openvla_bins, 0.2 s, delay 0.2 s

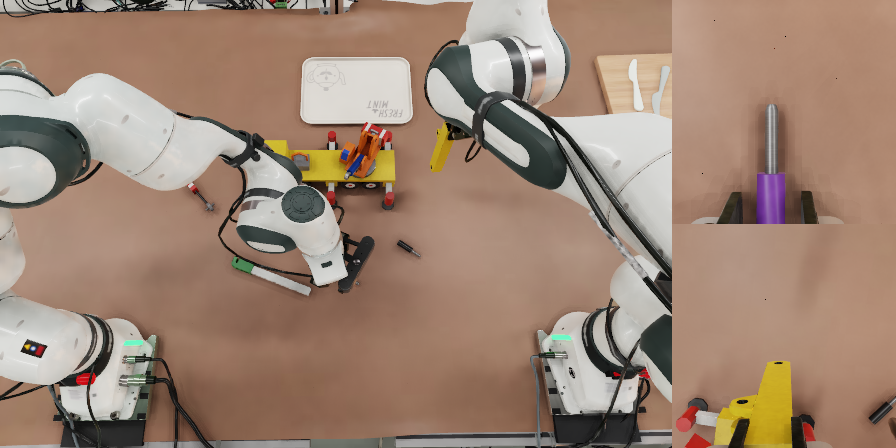R 233 -190 890, 1 34 94, 16 93 -34, 27. L -1 111 1048, 16 42 89, -48 82 -30, 38. Camera 1033, -1 -35 -94

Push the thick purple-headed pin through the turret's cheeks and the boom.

128 128 128 128 128 128 1 128 128 128 128 128 128 96
